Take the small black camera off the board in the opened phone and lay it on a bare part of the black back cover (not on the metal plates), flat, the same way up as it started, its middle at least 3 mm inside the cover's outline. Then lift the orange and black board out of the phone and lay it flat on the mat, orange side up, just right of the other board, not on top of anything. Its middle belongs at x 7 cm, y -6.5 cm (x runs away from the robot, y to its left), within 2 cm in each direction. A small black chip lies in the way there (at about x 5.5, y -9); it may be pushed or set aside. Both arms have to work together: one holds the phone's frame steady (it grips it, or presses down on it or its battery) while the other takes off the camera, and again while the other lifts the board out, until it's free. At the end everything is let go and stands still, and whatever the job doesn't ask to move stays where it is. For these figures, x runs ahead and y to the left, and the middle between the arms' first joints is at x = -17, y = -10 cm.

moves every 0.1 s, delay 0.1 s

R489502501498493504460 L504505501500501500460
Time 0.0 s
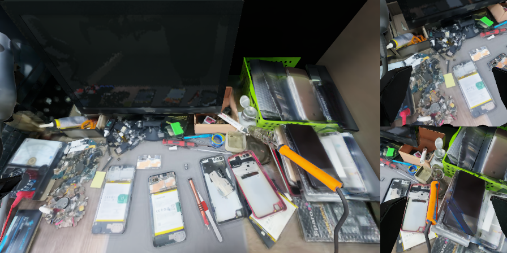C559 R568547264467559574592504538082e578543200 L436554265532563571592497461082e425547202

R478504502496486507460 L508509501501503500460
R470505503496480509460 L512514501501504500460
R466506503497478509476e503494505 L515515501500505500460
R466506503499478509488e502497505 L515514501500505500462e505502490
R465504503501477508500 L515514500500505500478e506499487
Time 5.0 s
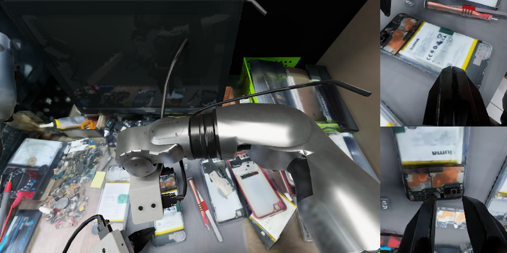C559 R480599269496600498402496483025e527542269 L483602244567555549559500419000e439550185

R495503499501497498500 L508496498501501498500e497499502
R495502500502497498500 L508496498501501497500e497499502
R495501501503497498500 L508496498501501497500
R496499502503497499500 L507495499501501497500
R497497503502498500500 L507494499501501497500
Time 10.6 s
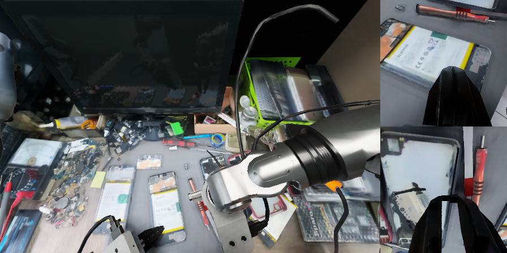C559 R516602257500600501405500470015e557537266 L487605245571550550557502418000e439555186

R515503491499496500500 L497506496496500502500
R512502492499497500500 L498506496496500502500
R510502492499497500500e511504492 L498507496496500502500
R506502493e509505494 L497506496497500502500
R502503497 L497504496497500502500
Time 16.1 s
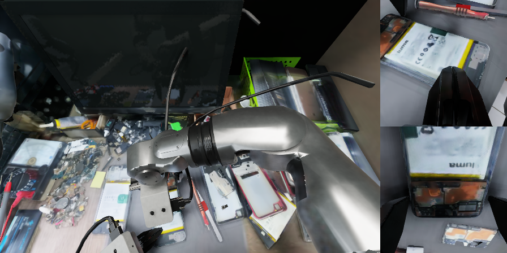C559 R484605268500600501402500479077e527542269 L486605244570552549557501418000e439554186

hold
R501500501500500500483 L500504500
R500500501500500500483 L500507500
R500500501500500500490 L500506501
R500500500500500500494 L499505501
R500495499500500500494 L498504500
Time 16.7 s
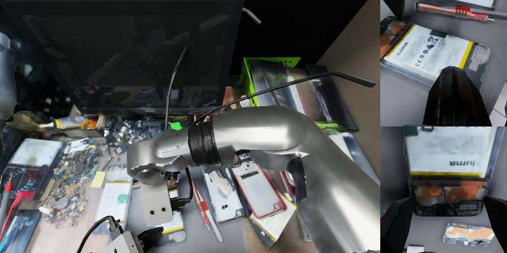C559 R484605268500600501402500479067e527542269 L487605244571551550557502418000e439555186

R500490500500500500494 L498504500
R505488513499506503504 L498504500
R509489525498513506500 L498504500
R508493522499511505500 L498504500
R507502522498512506500 L498504500
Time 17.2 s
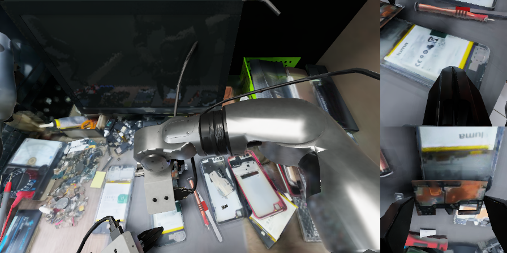C559 R486601275497600502401497488067e531540270 L487605244571550550557502418000e439555186

R507508523498512506500 L498504500
R508508524498512505500 L498504500
R504509513499506503500 L498504500
R502511505 L498504500
R502509501 L498504500
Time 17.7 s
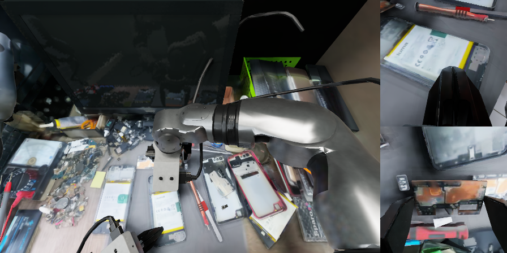C559 R488604282490599501401490502067e535542270 L487605244571550550557502418000e439555186

R503507500 L498504500
R509504499 L498504500
R514503499 L498504500
R513502499 L498504500
R510504497500499496500 L498502500
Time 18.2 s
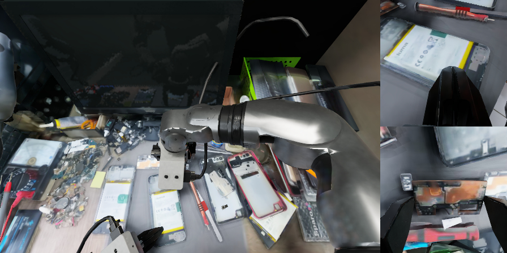C559 R491605283489599501401489504067e536542270 L487605244571550550557502418000e439555186

R509504498500499494500 L498500500
R511505499500500493500 L499499500
R509503499500500494500 L499499499
R504503499500500495500
R499502499500499495500
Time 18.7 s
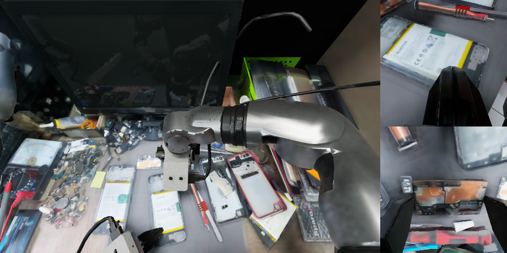C559 R494606282495600501400495503067e537542270 L486605244570552549557501418000e439554186

R495502499500499496500
R497502500500500497500
R500502500
R501502500
R501501499
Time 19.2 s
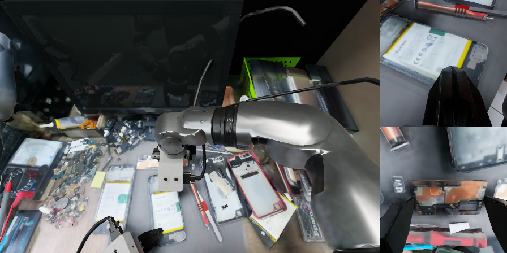C559 R493606282499600502400499502067e534543270 L486605243570552549557501418000e439554186

R501501499
R501501499
hold
hold
R501499499499500500514 L500496501500500500540
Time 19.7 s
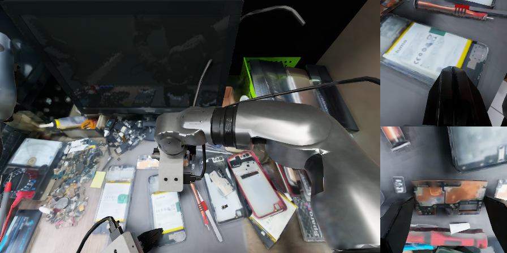C559 R493606282500600502400499502067e534542270 L486605243570552549557501418000e439553186

R500497500499500500509 L500492501500500500540
R500486500 L494483499501500500540
R500475501 L491474497502500499540
R499460501 L486463494504500498539
R497453498 L484454495507500496524
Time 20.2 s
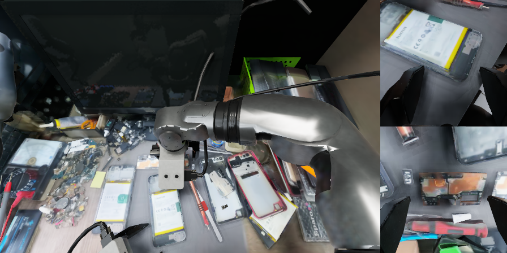C559 R494601283501600501400501503076e535540270 L482603239567559545557498418064e438547185

R497466498 L490465500508501497509
R497483497 L498476507509501497500
R498495498 L504486509508501497500
R498497500 L504490506505501497500
R498497501 L504491505504501497500
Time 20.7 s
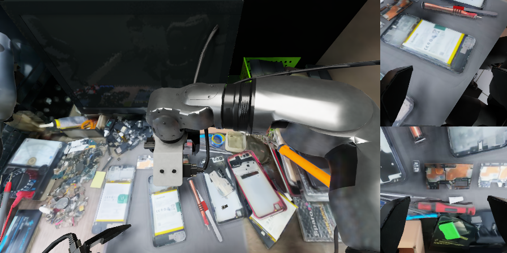C559 R493592282501600500400501502076e536534271 L477594237567557547557500418081e439536184

R498497501 L504492505504500497500
R499497501 L504493504504500497500
R499498501 L503496503503500498500
L502498501
hold
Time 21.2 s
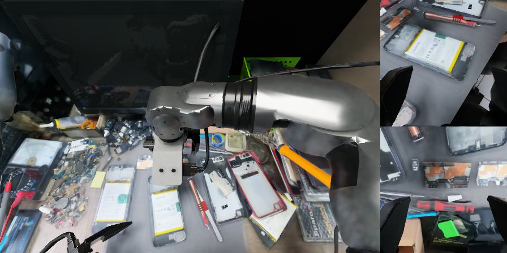C559 R493591282500600500400500502076e536534271 L479592238569554548557501418081e438536184

hold
hold
hold
hold
hold
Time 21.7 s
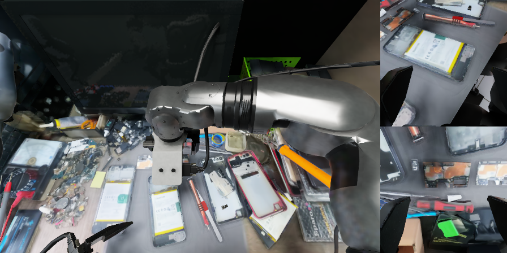C559 R493591282500600501400500502076e536534271 L479592238570553548557501418081e438536184

hold
hold
hold
hold
hold
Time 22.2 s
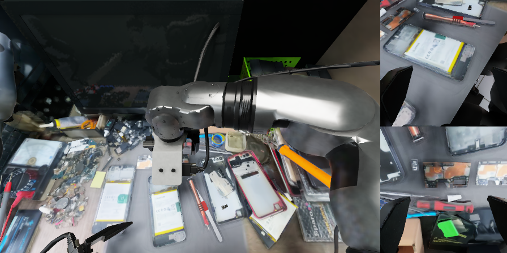C559 R493591282500600501400500502076e536534271 L479592238569553548557501418081e438536184

hold
hold
hold
hold
hold
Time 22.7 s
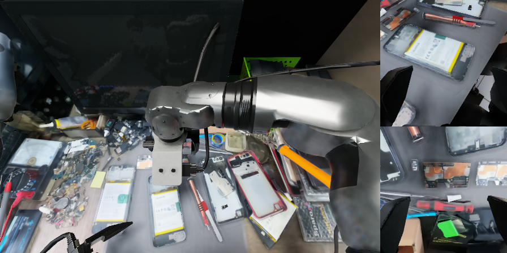C559 R493591282500600500400500502076e536534271 L479592238569553548557501418081e438536184

done
